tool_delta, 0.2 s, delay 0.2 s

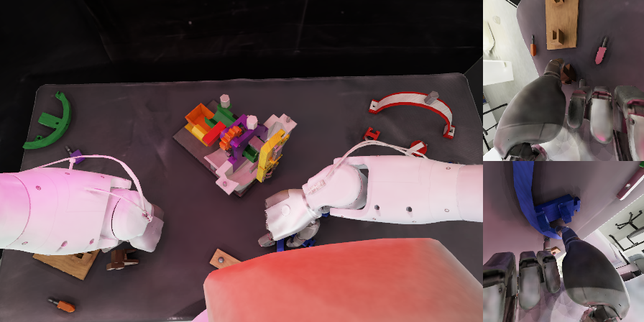R 90 784 112, -2 98 -20, 100 0 -10, 26, tips -46 -77 198, -44 -111 198, -25 -78 96, -5 -81 91, 14 -87 81. L -257 752 109, -65 76 3, 75 63 22, 58, tips -53 62 199, -52 130 199, -27 76 99, -5 79 94, 13 84 84. Camera 803, 0 93 37, 100 0 0

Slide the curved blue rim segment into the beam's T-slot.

R501499505500500500499m500500500 L500500500500500500503t500500500i500500500
